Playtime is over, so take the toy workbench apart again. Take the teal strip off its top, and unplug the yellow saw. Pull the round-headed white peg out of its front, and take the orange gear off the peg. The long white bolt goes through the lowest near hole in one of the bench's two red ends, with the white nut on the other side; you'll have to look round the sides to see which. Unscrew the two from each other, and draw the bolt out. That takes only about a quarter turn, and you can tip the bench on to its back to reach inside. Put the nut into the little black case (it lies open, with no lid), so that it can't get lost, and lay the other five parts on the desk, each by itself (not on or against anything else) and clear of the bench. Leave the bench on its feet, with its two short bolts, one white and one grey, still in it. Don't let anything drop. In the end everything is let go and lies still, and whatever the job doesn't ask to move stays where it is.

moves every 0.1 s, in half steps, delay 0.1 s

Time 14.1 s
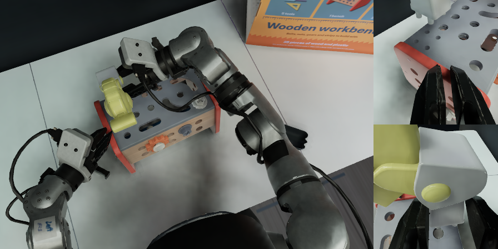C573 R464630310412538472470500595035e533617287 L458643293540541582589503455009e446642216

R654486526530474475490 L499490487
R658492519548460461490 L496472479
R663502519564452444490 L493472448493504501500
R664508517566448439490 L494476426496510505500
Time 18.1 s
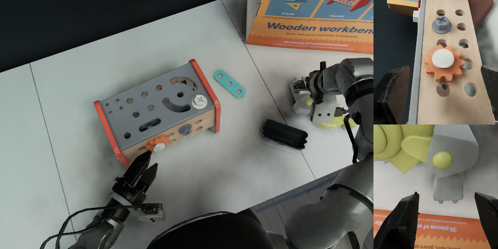C573 R577673330503594533400504496056e573607278 L481654280553510584507598484071e447637198

R378448422481498572500
R356470409477498588494
R344470410479498593494
R344468412480500596494
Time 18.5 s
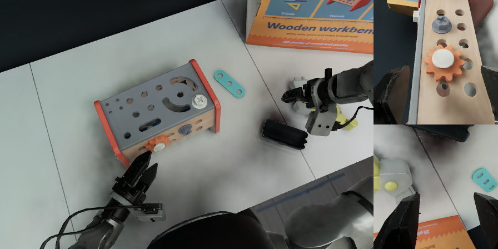C573 R561663315466592521406465500053e580598271 L481654280553510584507598484071e447637198

R344464417482500596500
R344464423482502596500
R348464429481502594500
R348466433481504594494
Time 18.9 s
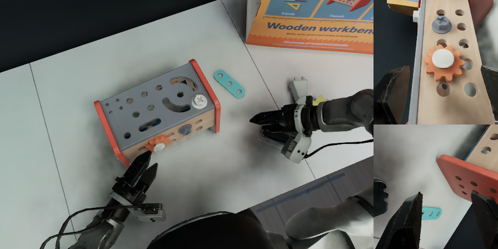C573 R537660299424564511437423509049e583600267 L481654280553510584507598484071e447637198

R348466433479502593494
R352468439480504591494
R356470441478504590500
R374478455484502571500
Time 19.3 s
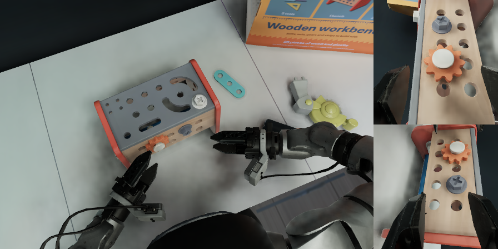C573 R513657289403521508481404520043e582614267 L481654280553510584507598484071e447637198

R392486469487500553500
R420492489493500527500
R437494500497500514500
R466496503
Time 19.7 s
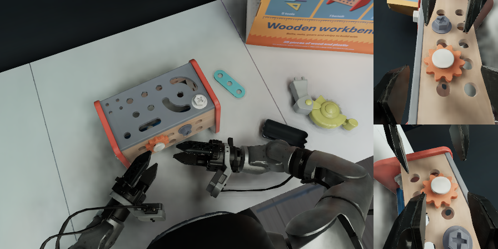C573 R492655284401486509516405528041e571633266 L481654280553510584507598484071e447637198

R481494499
R493492495
R493488495
R493488495
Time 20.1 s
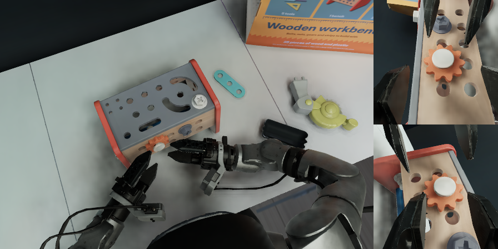C573 R489655285401487510515405527041e569634267 L481654280553510584507598484071e447637198

R492488494496498505500
R493488495
R495492496
R499496497
hold
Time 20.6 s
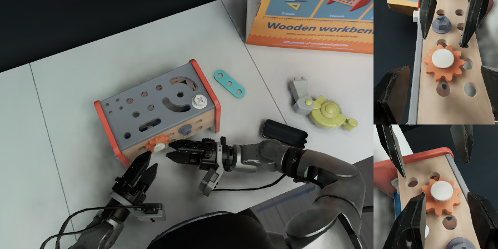C573 R489654284401486509516406529041e568634267 L481654280553510584507598484071e447638198

hold
R483500504502504501500 L506502518500502500500
R465502507502508501500 L513504536500504500500
R461502512503506499500 L519508542498506499500
R470502516 L520514541496508498500
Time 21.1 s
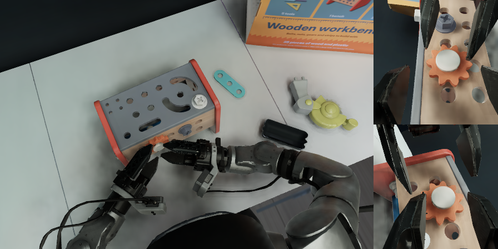C573 R485654284402484511518406529041e566636267 L482653284553509584506599485071e447639201

R486504514 L514512523496506498500
R494504508 L510510508
R498502504 L504506500498500499493
L504500502501500498493
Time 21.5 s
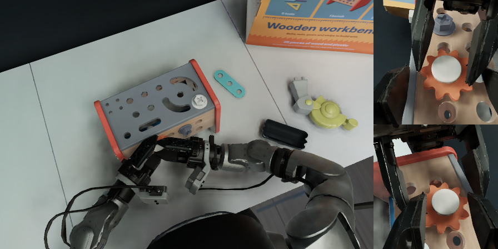C573 R482654285402485511517406528041e564637268 L484655288556511582506598484070e447642207

R498500504500502500494 L502500501500500500491
R498500504500502500495 L502500501500500500495
R499500502500502500462 L502500501500500500460
R499500502500502500464 L502500501500500500460
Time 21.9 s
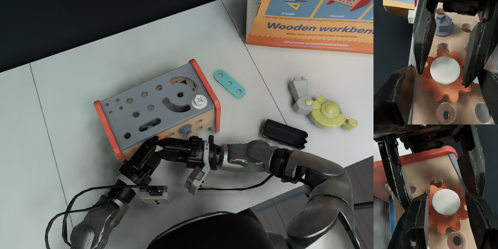C573 R482654286402486512517406528032e564637267 L484655288556511582506598483057e447642207

R501498503500502500475 L502498501500500500460
R501498503500500500475 L500498500500500500460
R501498503500500500475 L500498500500500500460
hold
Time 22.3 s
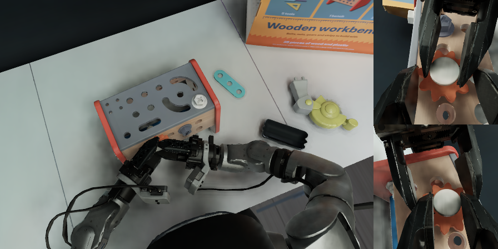C573 R482655286402486512517406528027e564637267 L484655288556511582506598483053e447642207

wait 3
R509496482
R519492464
R525486443
R524484430 L494500504
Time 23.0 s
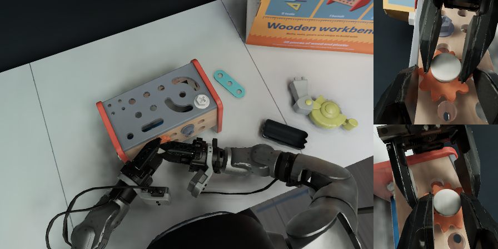C573 R484654283402486514517406529027e567636265 L485655288557511581506598483053e447642207

R530486432506496496490 L495500502
R535486435507496492490 L497502503
R564498475516496461490 L493498475
R591510511523496434490 L488496450499498497490
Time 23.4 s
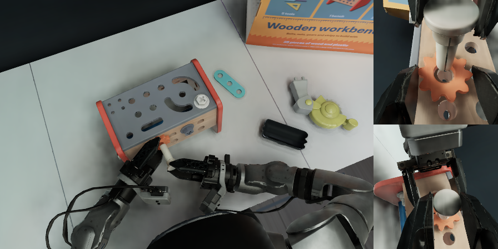C573 R491652274401491513513405527027e576631259 L484655288556511582506598483053e447641205

R611532541529496408490 L474506422473492476490
R613546551529500404490 L467514413452484454490
R619564557531502398490 L456528422431476435490
R625572560530502396490 L456532439426472428490
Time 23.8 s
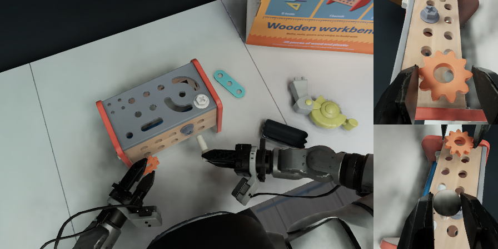C573 R511658282410541515460409509027e586611261 L478659275550520584523590464053e446635194

R619576575531502392490 L452538448423470425490
R613576587533500388490 L453546446419468424490
R581578587530500406490 L451554445418468425490
R561586577523502423490 L450560447417468427490
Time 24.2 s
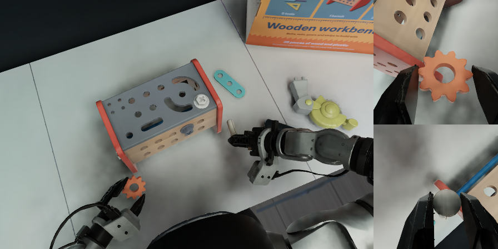C573 R528668295448581526415447495027e585604264 L469666265547539579564547439053e445627188

R543582543512502451490 L463566459438476445490
R538570522507502468490 L476570469459484462490
R532544507503500482490 L490566481480492481490
R520524504502500490490 L500562485488498493490
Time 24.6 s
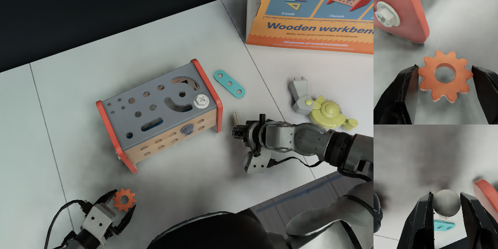C573 R532680302469590532405470493027e581615267 L462676260549549572581504441053e444627189

R516510502501500492490 L505538489
R512506503502500494490 L505520487
R510506502 L505506487
R510506502 L506504492
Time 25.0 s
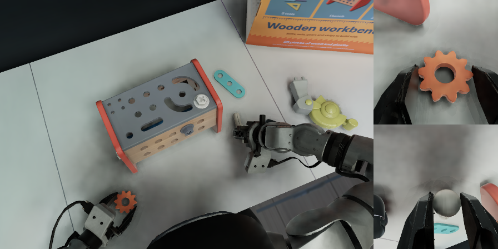C573 R533681302471590532404471493027e581616267 L462682260549550571582500443053e446631190

R511506500 L506504492
R509504499 L506504492
R504502500 L505502493
L502502494
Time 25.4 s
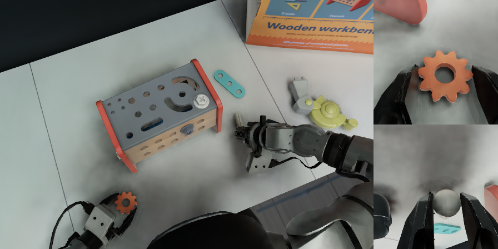C573 R534682302472590532404473492027e581616267 L462682259550550571581500442053e446631190

hold
hold
hold
hold
R500500500500500500517 L500500500500500500514
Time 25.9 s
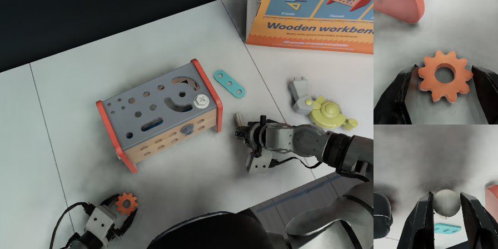C573 R535682302472590533404473492027e581616267 L462682259550550570581500442053e446631190

R500500500500500500517 L500500500500500500514
R500498500500500500515 L500498500500500500513
hold
R500470500 L499468502
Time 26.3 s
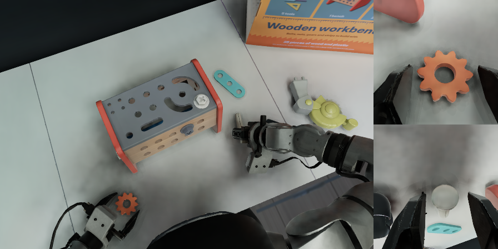C573 R535682302472590533404473492042e581616267 L462682259550550570581500442065e446631190

R498442499 L499436502
R486410492491500511500 L482392527518506518496
R469398481482500523500 L466364557539512537500
R433424457458500554491 L446384590561522566489
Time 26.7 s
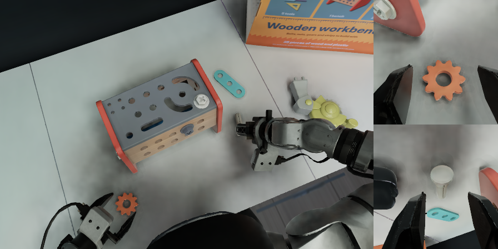C573 R536674302474591533404475492042e582610267 L462674258551552569579503439065e443624188

R403456436437502580491 L434414609574526584491
R388480426421504597488 L436458619580530595487
R392484426418506600492 L443494613574528595491
R395486424415506601488 L464520589555524577491
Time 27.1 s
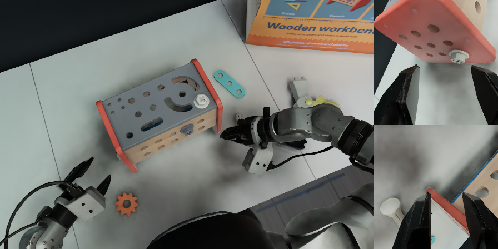C573 R520665292434575502425434511030e581611267 L451656279539538584550568446049e440626196

R401486425416506600492 L477530566540518562495
R408494441412520589489 L489524532521510534500
R412500455407532579493 L494512515508504516500
R422514485402550555492 L497498503
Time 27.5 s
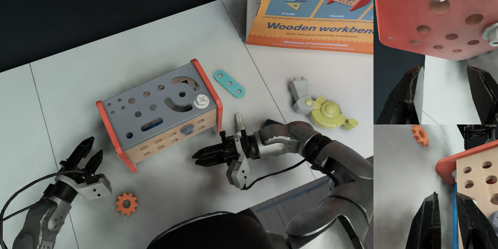C573 R501665280404522483472420554016e572631266 L448661289537532587518590460043e440634207

R434526503397560536495 L497490507
R443536522394566517500 L497488507
R442540526393568513500 L497488507
R452534522413554507500 L497490507
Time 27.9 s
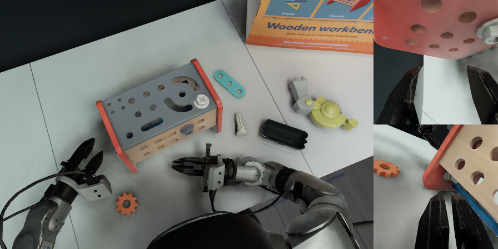C573 R490671280401501515513464592008e563643257 L448662289537533587517590459043e440634207

R461526512430540506500 L498490506
R478512506462522504500 L498492504
R484502496479508504500 L499496502
R492496493492500503500
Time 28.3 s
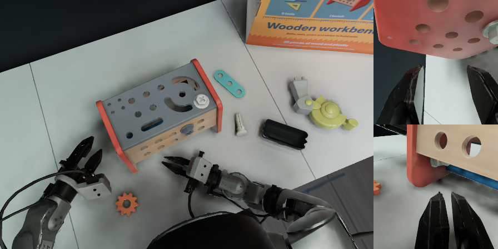C573 R485675283407508536536497593008e560646251 L448660289537531588517590461043e440634207

R491494490496500505500
R491494490496498505500
R491494490496498505500
R493494491
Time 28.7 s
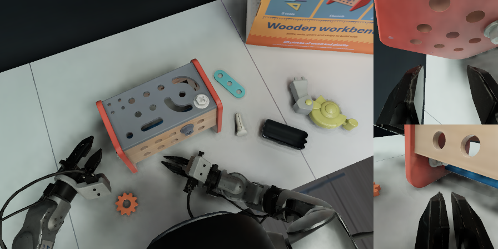C573 R484675283407508537537499593008e560646251 L448660290536531588517590461043e440634207

R496494494
R497498497
hold
hold
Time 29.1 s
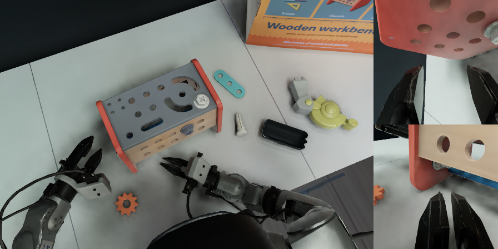C573 R484675282407507536536500593008e560646251 L448660290536531588517590461043e440634207

hold
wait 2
R479498509
R459496516
R443496522
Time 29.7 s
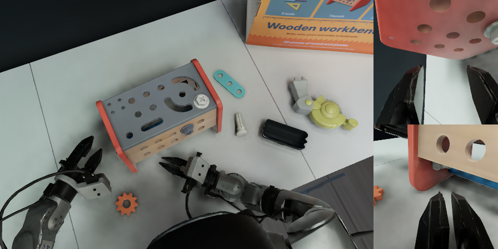C573 R482674282407507536536500593008e559647251 L448660290536531588517590461043e440634207

R446496527
R464484524501502498500
R484474519
R494464519519502497500
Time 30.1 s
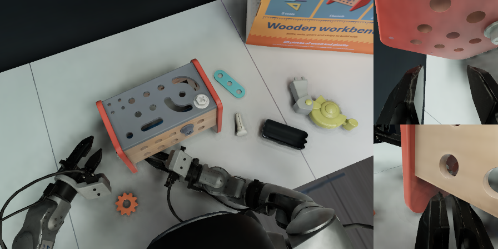C573 R473673285407508535535500594008e552648254 L448660290536531588517590461043e440634207

R493456523533500498500
R490452529563498493500
R490454529585496487500
R494460526598496482500
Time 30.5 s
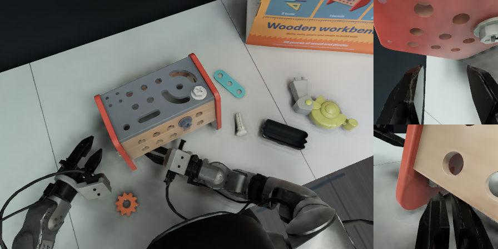C573 R473670289407507536534479592007e554646257 L448660290536531588517590461043e440634207

R495466522600496478500
R495468522600496478500
R495468522600498478500
R494470521600498478500
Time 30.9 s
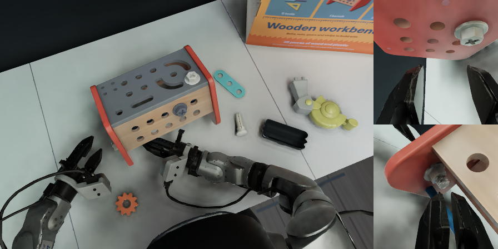C573 R473666292406500535524429566007e554644262 L448660290536531588517590461043e440634207

R495470522602502479500
R493466523595502485506
R494470521585502487506
R489474526561502495521
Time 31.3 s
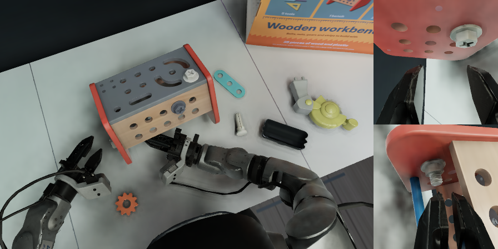C573 R472664295405496532511402519010e553642266 L448660290536531588517590461043e440634207

R487478531539502499518
R479482535520502504514
R474484531511502505506
R482490523506502502500
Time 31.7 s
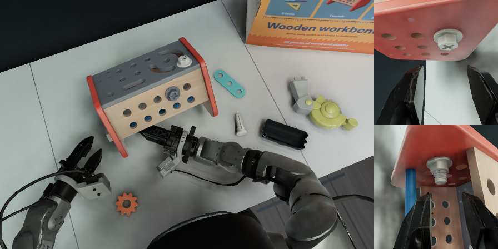C573 R470662299405491531509400499032e550642268 L448660290536531588517590461043e440634207

R494490515
R499488513
R497486512506502502500
R498486510506502502500
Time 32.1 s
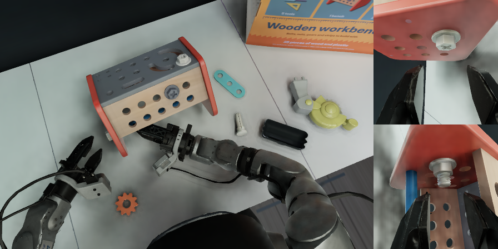C573 R468663300405492531508400499033e548641269 L448660290536531588517590461043e440634207

R498486510506502502500
R498486510
R497488507
R498490506
R499496502
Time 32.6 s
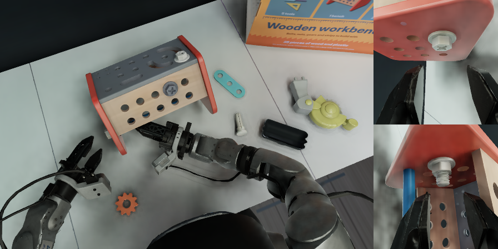C573 R468662301405491531509400498033e547641269 L448660290536531588517590461043e440634207

hold
hold
R477500499512500498500 L502500512524502510500
R455500499521502496500 L504498521547502522500
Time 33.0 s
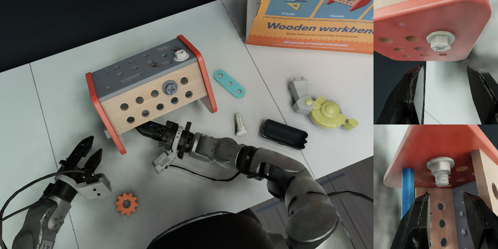C573 R467661301406490531509401496033e546641269 L448660290536529589517591463043e441635208

R448504494520504493500 L510502528567504536500
R458512487512502492500 L512502529577504544500
R480516492505502493500 L521506524566504540500
R494514498502500494500 L529512514548504535500
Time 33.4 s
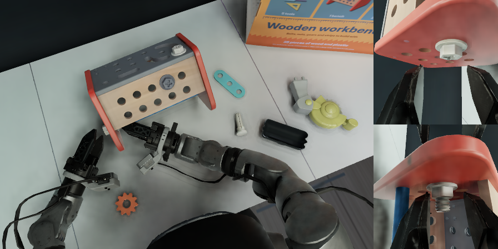C573 R459660300406487531509401486033e540641269 L449658296534497594501600503043e445640213

R502510496 L522510505526502521500
R501508498 L514506503510502513500
R500506496 L508504501502502505500
R498506495 L508502501
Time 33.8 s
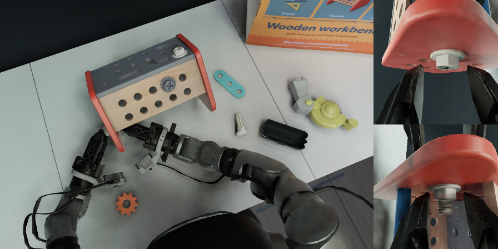C573 R459660300406488532508401486033e539641269 L451660297534486593490598519043e447643217

R498506495 L508500501
R499506497 L508502501
R499506497 L507500503
R499506497 L506500502
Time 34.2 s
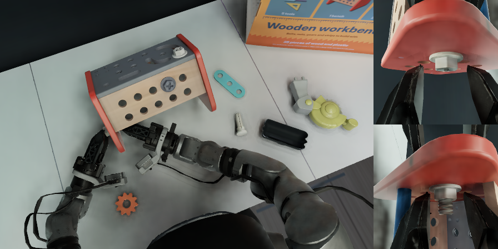C573 R459661300406488531508401486033e539641269 L452660297535486593490598519043e447643217

R499506497499500497467 L504498502502502501460
R498504499499500497467 L502500501500502500460
R498502499499500497480 L500500500500500500471
R500500500500500500480 L502494501503500499480
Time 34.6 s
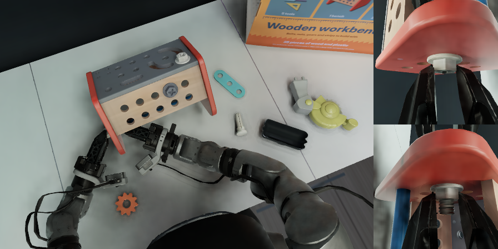C573 R459661300406489531507401486021e539641269 L452661297536487593488598518020e447643218

R500500500500500500480 L500494500503500499480
L500494500503500499480
L500496500
L500496500
L500496500
L500496500
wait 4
L500498500479500489490
R500500500502500501490 L500500500455500477490
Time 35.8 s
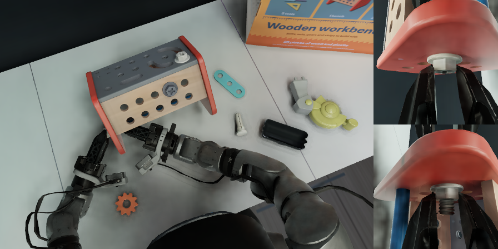C573 R459661300406489531507401486021e539641269 L452661297536487593488598518020e447643218

R500500500504500502490 L500502500426502463490
R502500501507500503490 L500502500410502457490
R502498501507500503490 L499502497401502451490
R503500499507500503490 L500502494399502450490
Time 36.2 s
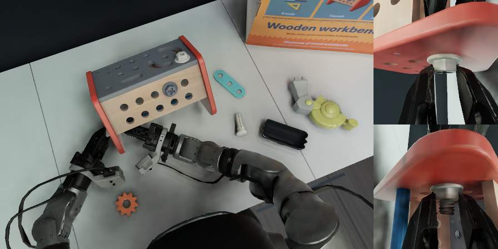C573 R459661300406488531507402484021e538641269 L452661297535515592506598482020e445641213

R503500499507500503490 L499502493398500448490
R503500499507500503490 L499502491398500449490
R506502500507500503490 L496506488398498449490
R508504501506500502490 L492508482398500449490
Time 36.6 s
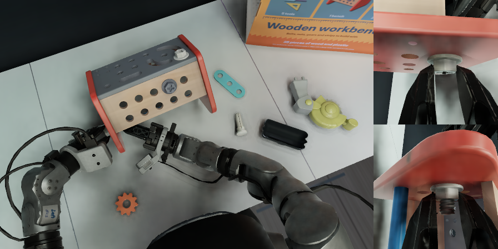C573 R459660301406484531510403479021e537641269 L453660298548556568532560427020e441636221

R509506499 L490510481413498458490
R509508499504498500490 L489510478427498466490
R511508500 L487510479456498482490
R514508503 L484508481476500490490
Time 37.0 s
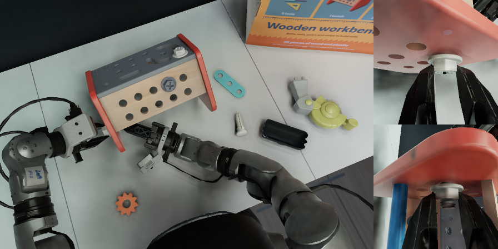C573 R460660301407481530512403477021e537641269 L452660297562568539541514410020e440630233

R510504502 L487506484490500498490
R508502501 L491500490
R504500500 L492498493
L492498493
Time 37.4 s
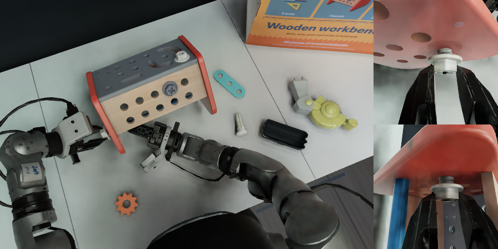C573 R461661301406482529511403477021e537641269 L451661296564569536542508410020e440629235

L492500493
L492498493
L494498493
L497498497
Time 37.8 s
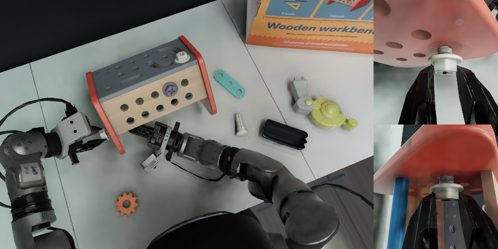C573 R461661301406482529511403477021e538641269 L450661295564569535542507410020e440629235

L496498498
hold
hold
hold
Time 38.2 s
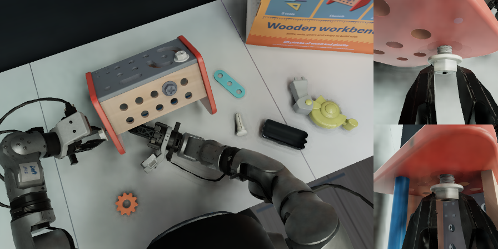C573 R461661301406482529511403477021e538641269 L450661295563569534542506409020e440629235

hold
R502502501481500492490
R504502502464500483490
R505500504453500478490 L494500500522500509490
R501494503451502482490 L486500497542500519490
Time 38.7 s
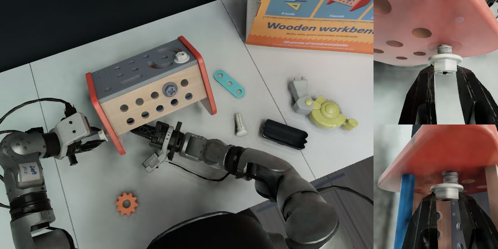C573 R463662301405493531503401487021e542641270 L450661295563570535542507409020e440629234

R507490505469500492490 L480496496566502529490
R515488511483500499490 L478488500577502534490e494518420
R521486517494500504490 L467488491580502537490e497514423
R525488519497502503490 L460486481580502537490
